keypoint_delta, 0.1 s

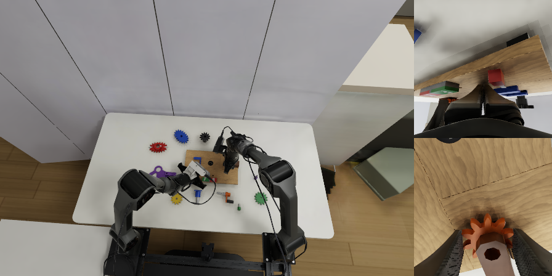R 125 1052 450, 0 100 1, 37 0 93, 44. L -21 1060 410, 50 67 55, -73 -1 68, 0. Camera 1091, 1 87 49, 100 -1 0

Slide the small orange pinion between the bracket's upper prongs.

R503500501516500541484501459 L493515491489516489489516489
